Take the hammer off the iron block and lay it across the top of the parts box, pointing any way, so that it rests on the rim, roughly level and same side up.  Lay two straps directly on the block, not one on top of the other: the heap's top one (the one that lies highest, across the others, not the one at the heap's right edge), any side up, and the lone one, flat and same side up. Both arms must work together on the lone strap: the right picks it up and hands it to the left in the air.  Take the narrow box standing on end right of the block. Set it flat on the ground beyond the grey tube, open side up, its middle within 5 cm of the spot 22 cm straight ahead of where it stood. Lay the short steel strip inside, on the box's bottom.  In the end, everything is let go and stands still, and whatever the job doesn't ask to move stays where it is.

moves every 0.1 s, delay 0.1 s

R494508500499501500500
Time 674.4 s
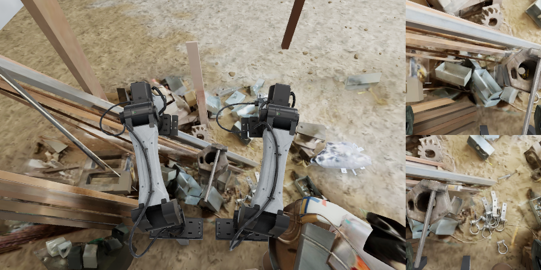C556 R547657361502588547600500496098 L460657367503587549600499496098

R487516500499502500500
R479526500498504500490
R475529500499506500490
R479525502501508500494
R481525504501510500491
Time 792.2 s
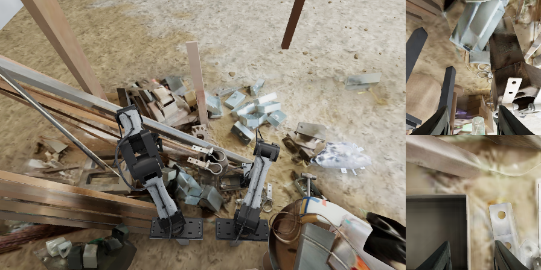C556 R558810376498590543600498509037 L449711367535593485540500592040

R496511498497500501500
R496509498
R496509498
R495509498497500501500
R495508498
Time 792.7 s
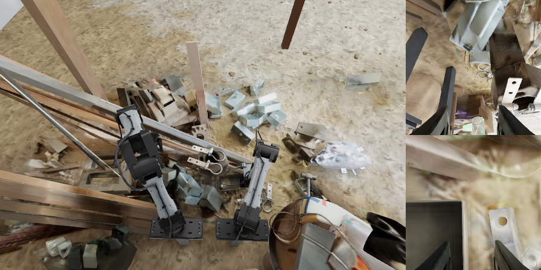C556 R559812377498590543600498509037 L449711367535593485540500592040

R495506496497500501500
R495504495497500501500
R495503495
R495502495
R495502495
R496502496
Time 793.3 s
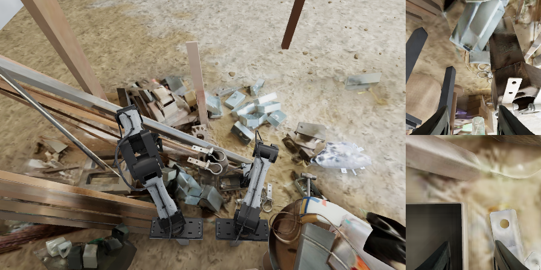C556 R558813377498591542600498509037 L449711367535593485540500592040

R497502496
R497502497
R497502497
R497501497
R497501497
R497502497
R497501497
R497501497
R497502497
R497501497
R497501497498500501464
R497501497498500501464
R497501497498500500485
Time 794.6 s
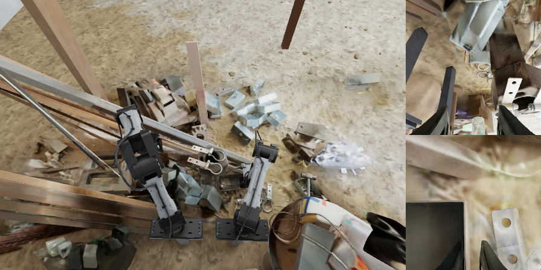C556 R558813377497591541600499510003 L449711367535593485540500592040

R498501498
R498501499
R498500499
R498500499
R498500499
R498500499
R498500499
R498500498
R498500499
R498500499
R498500498
R498500498
R499500499
R499500498
R499500499
R498500498
R499489498
R499478498
R500463501
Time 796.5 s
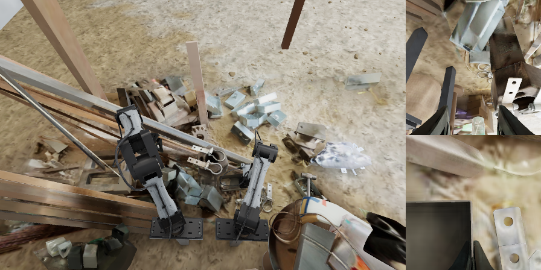C556 R557812373497593538600499510003 L449711367535593485540500592040

R503451508
R512440519505501500498
R518435523507502499498
R525429518507503499498
R530427511505503500498
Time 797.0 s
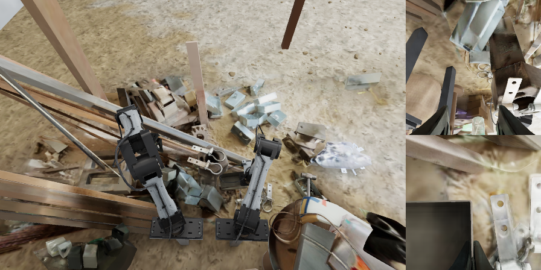C556 R560791374498592538600498508003 L449711367535593485540500592040

R532426510503503501498
R529425513503502501498
R519433529502501502498
R510443541501501503498
R502463548501501504498
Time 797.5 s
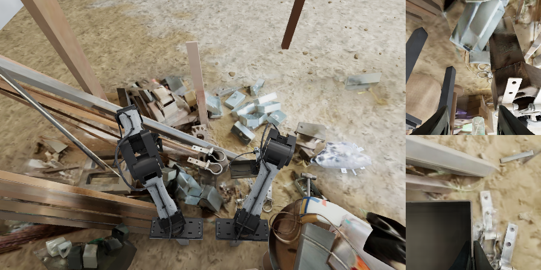C556 R572767384503591541600496503003 L449711367535593485540500592040

R496476548501502504498
R493484545500503503498
R495491533500504503498
R498495533499505502498
R499496534500505502498
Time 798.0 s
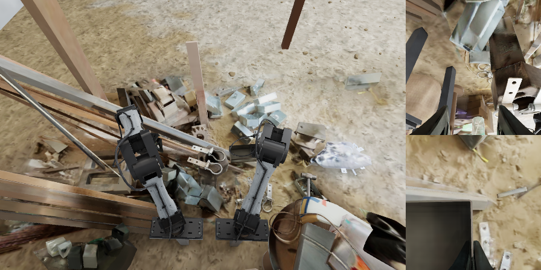C556 R570763400501591541600498503003 L449711367535593485540500592040

R499494544501505501498
R499491540503504501498
R499490541503504501498
R499491542502505501498
R499492548502505500498
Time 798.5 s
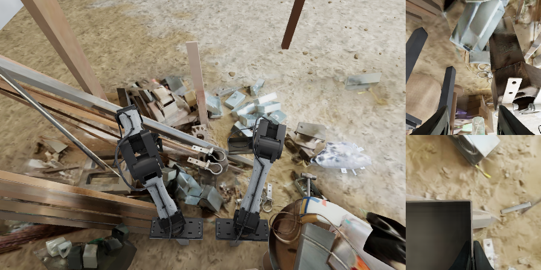C556 R569764413501592540600498501003 L449711367535593485540500592040

R499490540502504500498
R496495537502504501498
R495501537502504501498
R493507542502505501498
R489516536503504500498
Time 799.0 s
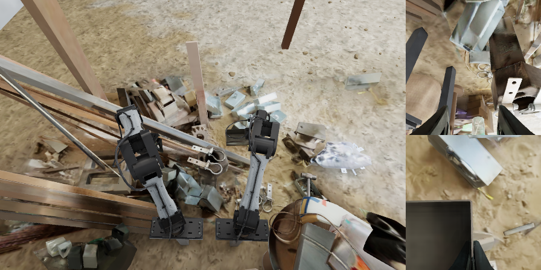C556 R566767428502592540600498499003 L449711367535593485540500592040

R485521528503504500498
R487520520503504500498
R489522517504504500498
R490522518505503500498
R493517521507503500498
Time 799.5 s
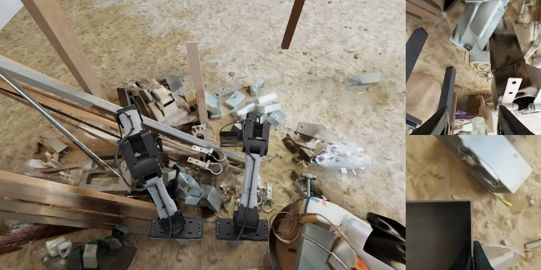C556 R558784430502594535600499498003 L449711367535593485540500592040

R492518523509503500498
R492519524510503500498
R494513525510503499498
R497513525510502499498
R499511525509502499498
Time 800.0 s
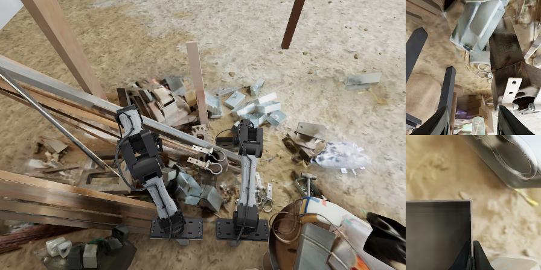C556 R553798430502594534600499498003 L449711367535593485540500592040

R502512526510502500498
R503514525510503500498
R503506522509502500498
R503504522508502500498
R503500523508502500498
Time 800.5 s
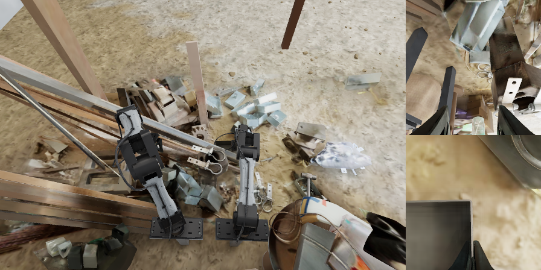C556 R553808430502593535600499497003 L449711367535593485540500592040

R504498525509502500498
R503497521508502500498
R503497519507502500498
R503497519507501500498
R503495520507501500498
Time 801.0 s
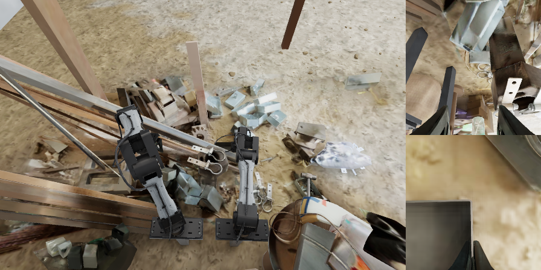C556 R553813431502593537600499497003 L449711367535593485540500592040

R503494520507501500498
R503494519506501500498
R503495518506501500498
R503495515505502500498
R503494512504502499498
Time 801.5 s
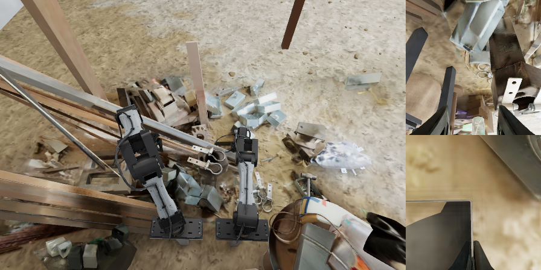C556 R553814434502592539600499497003 L449711367535593485540500592040

R504493510504502499498
R504493510504502499498
R504493510504501499498
R504493510504502499498
R504493510504502499498
R504493510504502499498
R504493510504502499498
R504493510504502499498
R503493510504501499498
R503494510504501500498
R502494509503501500498
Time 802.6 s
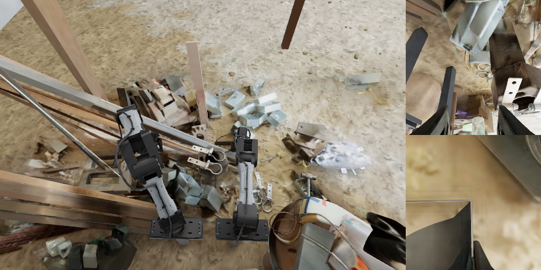C556 R553814434502592539600499496003 L449711367535593485540500592040

R502494509503501500498
R503494509503501500498
R502494508503500500498
R502494508503500500498
R502495508503500500498
R502494508503500500498
R502494508503500500498
R501495508
R502495508503500500498
R502494508503500500498
R502494508503500500498
R502495508503500500498
R501494508503500500538
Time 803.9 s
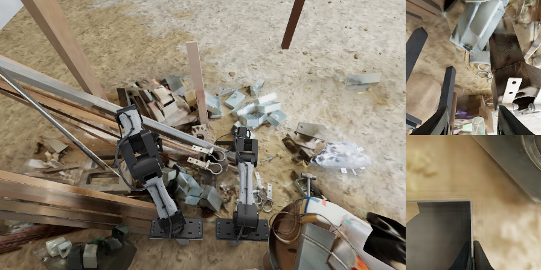C556 R553814434503592540600498496003 L449711367535593485540500592040

R502494508503500500538
R502495507503500500525
R501496505
R501496504
R501497503
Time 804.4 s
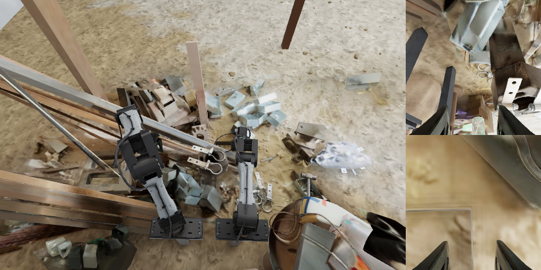C556 R554813436503591542600498495039 L449711367535593485540500592040

R501497502
R501497502
R501497502
R501498502
R501498502
R501497502
R501497502
R501498501
R501498501
R501498501
R501498501
R501498501
R501498501
R501487502
R501475503
R502454503
R503431512502501500500
R512431514505510499500
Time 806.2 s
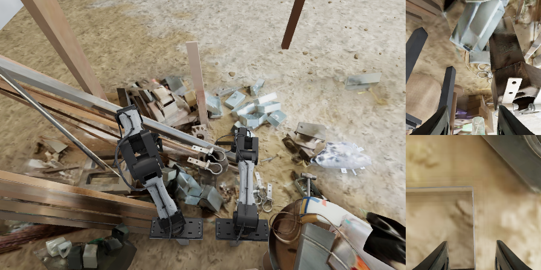C556 R553809431503593537600499495039 L449711367535593485540500592040

R520443510506518499500
R526469495504524499500
R529491482501528499500
R531499478500529499500
R535494482502531498500
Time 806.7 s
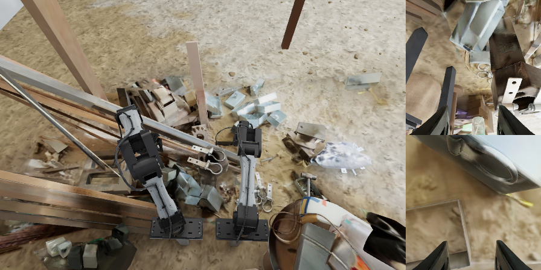C556 R558799428513592537595499469039 L449711367535593485540500592040

R537486489504532498500
R538480493506532497500
R537479494506532497500
R537481491506532497500
R536484488505532497500
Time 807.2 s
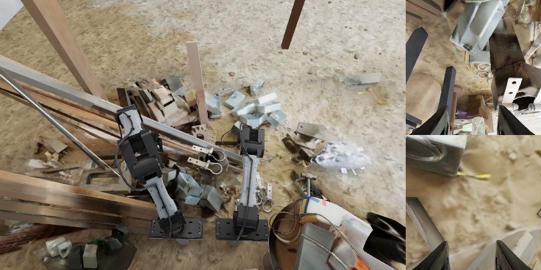C556 R568798421527591532578499437039 L449711367535593485540500592040

R536486484504532497500
R536485484503532497500
R536485483502532496500
R536486481502531497500
R536487480501531497500
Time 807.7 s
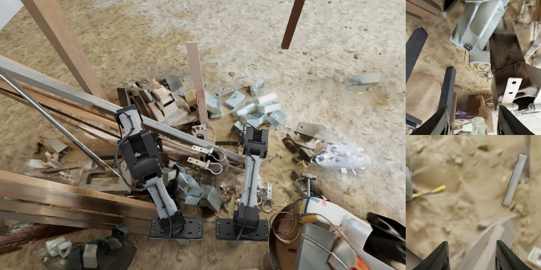C556 R576798415537590524553501415039 L449711367535593485540500592040

R531497484501526497500
R525505489500520496500
R519512492499514496500
R513522486496510497500
R510526477493508499500
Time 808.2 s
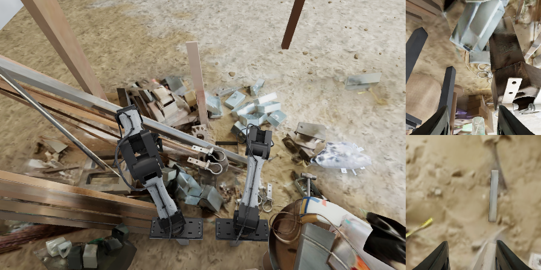C556 R584799415543588520532506406039 L449711367535593485540500592040

R509524477493506499500
R510518482494504498500
R510514487495503498500
R508513488495502497500
R508514487495502498500
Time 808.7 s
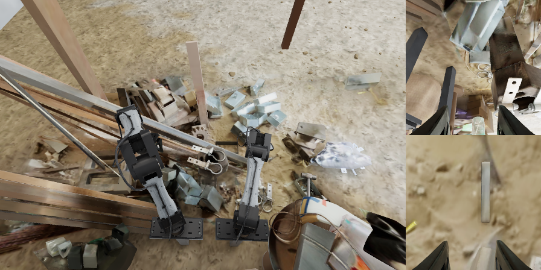C556 R584804414543589518530505405039 L449711367535593485540500592040

R508516485495502498500
R507513485495502498500
R507510485495502498500
R507507487495502498500
R508505488496502497500
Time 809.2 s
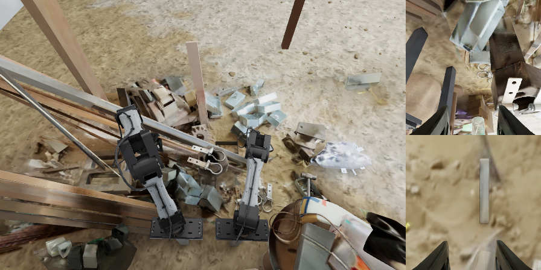C556 R584806413543589518530505405039 L449711367535593485540500592040

R507506488496502497500
R507506487495502498500
R507506487495502498500
R507506487495502498500
R507507486495502498500
R507507486495502498500
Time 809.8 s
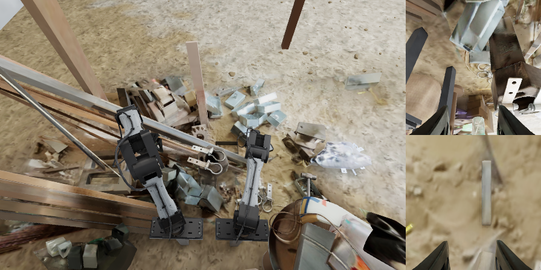C556 R585806413543589518530505405039 L449711367535593485540500592040

R506506487495502498500
R505505489496501498500
R504504490496501498500
R504504490497501498500
R504504490497501498500
R504504491497501498500
R504504490497501498500
R504504491497501498500
R504504490497501498500
R504504491497501498500
R504504491497501499500
R504504491497501499500
R509512492496501500500
R513520494496501501500
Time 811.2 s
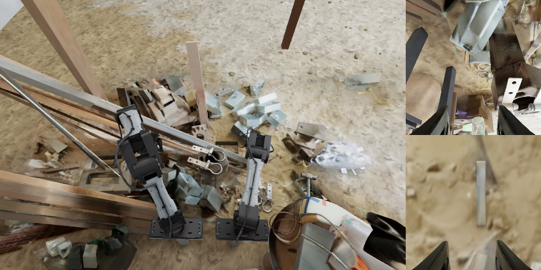C556 R586807413544588517529504404039 L449711367535593485540500592040

R516526494496501502500
R513527489494501502500
R509525488493499503500
R503517490494498502500
R501514491495498502500
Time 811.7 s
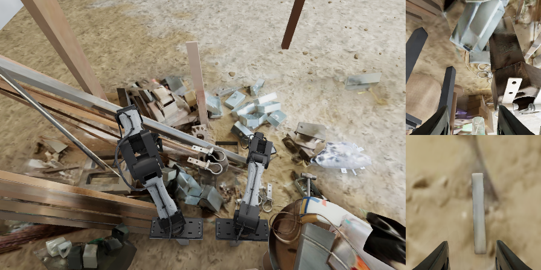C556 R591814413544589515526504403039 L449711367535593485540500592040

R501512492495498502500
R503513494496498502500
R504514492496498501500
R503513490495498501500
R502513490495498501500
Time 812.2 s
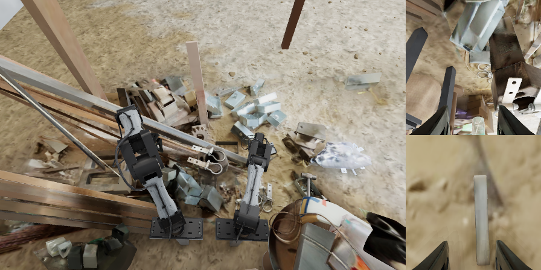C556 R593817414543589515526504403039 L449711367535593485540500592040

R502513491495498501500
R502511492496498501500
R502509491496498501500
R501507490496498502500
R500505491496498502500
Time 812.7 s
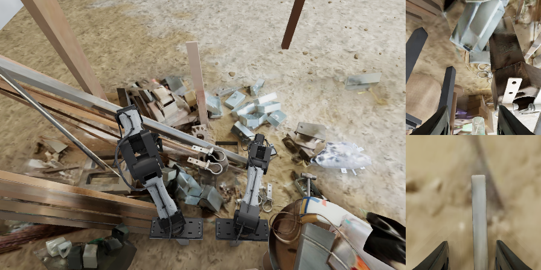C556 R593819414543589515526503404039 L449711367535593485540500592040

R500505492496498501500
R499505492496498501500
R499505492496499501500
R499505492496499501500
R500505493497499501500
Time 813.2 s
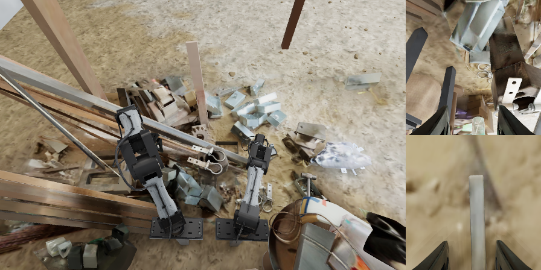C556 R593819414543589514526503404039 L449711367535593485540500592040

R499505492497499501500
R499505492497499501500
R499506492497499501500
R499505492497499501500
R499505492497499501500
R499505492497499501500
R499506492497499501500
R499506492497499501500
R499505492497499501500
R499505492497499501500
R499505492497499501500
R499505492497499501500
R499505492497499501500
R500504493497499501500
R500503495
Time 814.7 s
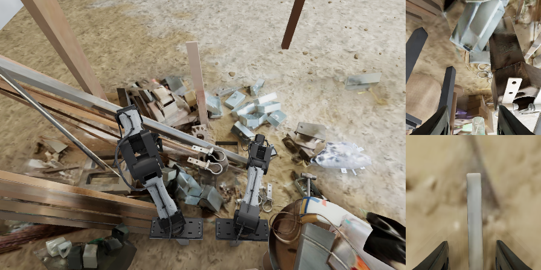C556 R593820412542590513527502404039 L449711367535593485540500592040

R500502497
R499502498
R499502499
hold
hold
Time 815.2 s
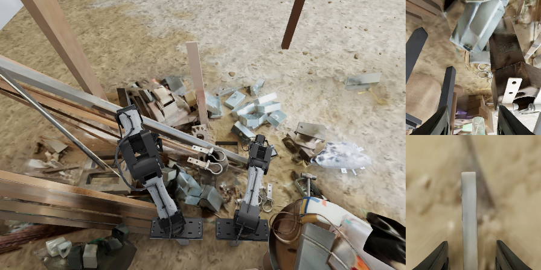C556 R593820412542590512527500404039 L449711367535593485540500592040

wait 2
R500500500
R500499500
R500499500500499500461
R500499500500499500461
R500499500500500500482
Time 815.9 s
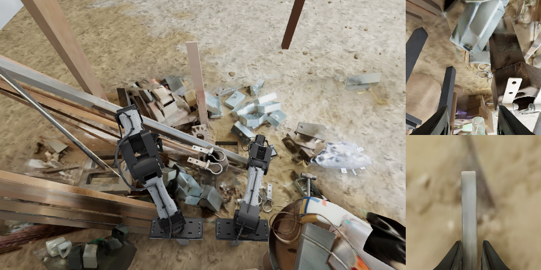C556 R593820412542590512528500404011 L449711367535593485540500592040

R500499500500500500490
R500499500500500500490
R500499500500500500490
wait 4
R500488499
R500477499
R499456501500499500490
R501436511502497499490
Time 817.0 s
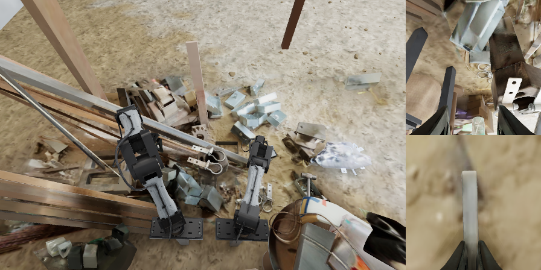C556 R590818404539592506528494404011 L449711367535593485540500592040

R500429526506490496490
R505439538510490494490
R501448541510484493490
R494463532506480493490
R486470525503475493490
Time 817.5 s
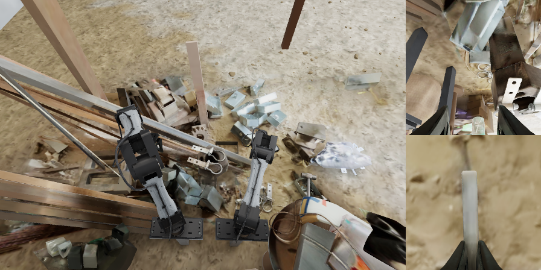C556 R590804407541590512542493409011 L449711367535593485540500592040

R483469531504472493490
R485464538506471493490
R487459543507470492490
R488457543508470492490
R487458542508470492490
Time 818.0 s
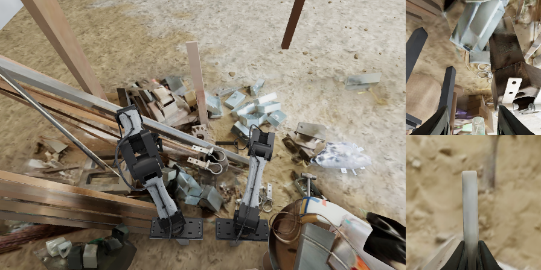C556 R584800410539590521567488427011 L449711367535593485540500592040

R485460540507470492490
R484462539507470492490
R483461538507470492490
R482461538507469493490
R482460539507469493490
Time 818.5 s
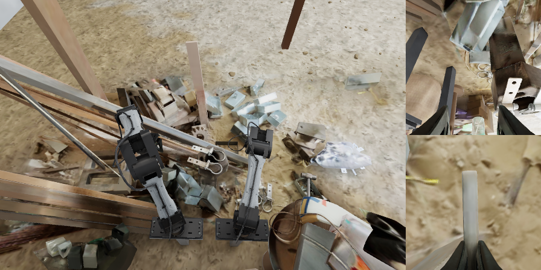C556 R578795415534588532587483455011 L449711367535593485540500592040

R482459539507469493490
R481459538507469493490
R480459537507469493490
R479459536507469493490
R479460535507469494490
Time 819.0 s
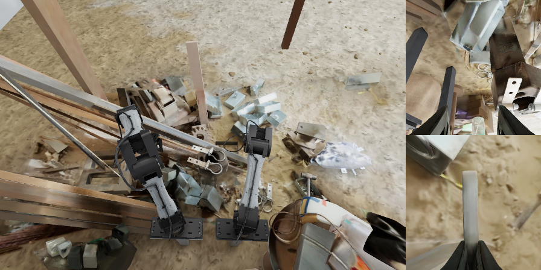C556 R572789421525587542597477491011 L449711367535593485540500592040

R478460535507469494490
R478460534506469494490
R477460532506469494490
R476461532505469494490
R476461532505469495490
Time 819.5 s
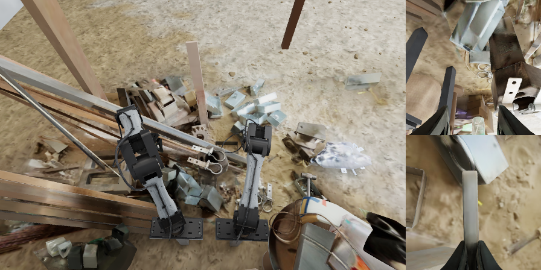C556 R566784426514587546593472526011 L449711367535593485540500592040

R475463532506468495490
R475466530506468495490
R474471527506468495490
R473476526505468495490
R473482523505468495490
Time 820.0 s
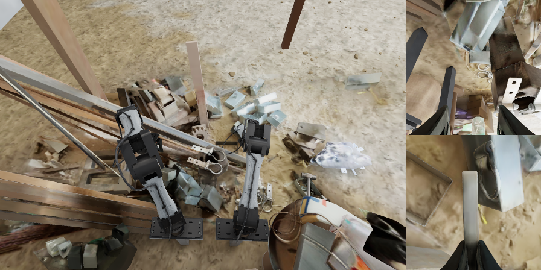C556 R560781430503588548578468554011 L449711367535593485540500592040

R472489520504468496490
R471499514502469496490
R470507509501469496490
R469514504499469496490
R468515502498468497490
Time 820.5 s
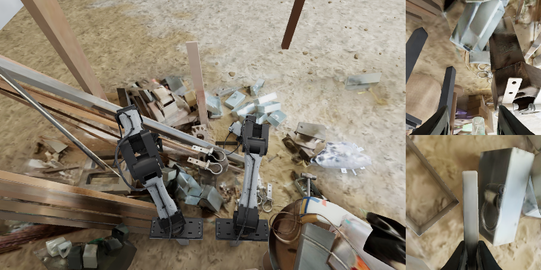C556 R553781435493588548552463576011 L449711367535593485540500592040

R469513503499468497490
R469510504499468497490
R473515503500474498490
R477519502500479499490
R481521500499485500490
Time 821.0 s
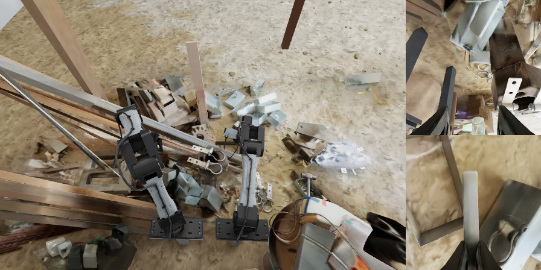C556 R546788436484589542523462590011 L449711367535593485540500592040

R484519500499488501490
R486510502500491502490
R487505504501494503490
R488503505502496503490
R489504506502497503490
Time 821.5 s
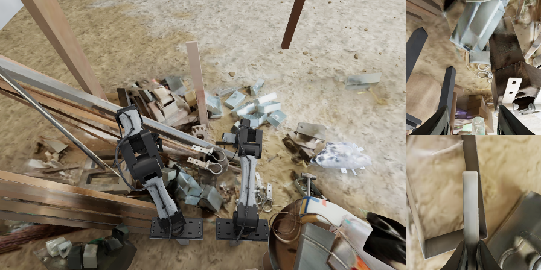C556 R545795434482591538515464592011 L449711367535593485540500592040

R489506505502497503490
R489506506502497503490
R489505507502497503490
R489502508503497503490
R489499507502498503490
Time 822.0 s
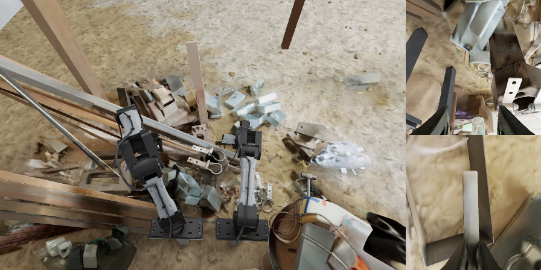C556 R545799434482591538515464592011 L449711367535593485540500592040

R489497506502498503490
R489496507502498503490
R489496507502498503490
R489496506502498503490
R489497506502498503490
R489497505502498503490
R489497505502498503490
R489497505502498503490
R489497505502498503490
R489497505502498503490
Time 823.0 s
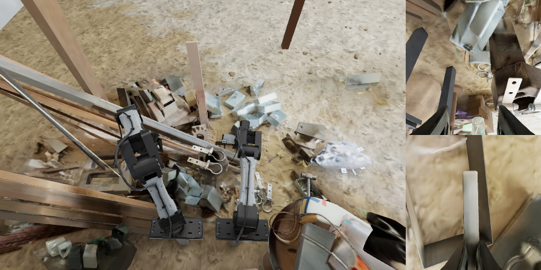C556 R544798434482591538514464592011 L449711367535593485540500592040

R491497505502498503490
R494497505502499503490
R498498505
R500498504
R501499503
